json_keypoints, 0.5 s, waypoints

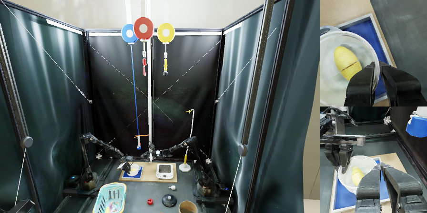R 245 79 167, 13 97 -21, 99 -13 1, 0. L 147 178 59, -15 -53 -83, -96 28 -1, 4. Camera -999 -168 1026, 96 6 -28, 6 -100 1
{"right": {"points": [229.1, -36.7, 192.2, 234.8, 80.8, 166.6, 254.6, 78.2, 166.8]}, "left": {"points": [165.0, 241.6, 158.8, 136.0, 181.0, 58.7, 158.5, 174.4, 58.9]}}

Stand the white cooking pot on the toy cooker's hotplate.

{"right": {"points": [130.1, -44.4, 280.2, 134.9, 73.3, 255.2, 154.8, 70.9, 255.4]}, "left": {"points": [172.4, 219.4, 246.8, 142.7, 158.7, 147.2, 161.7, 152.3, 147.4]}}
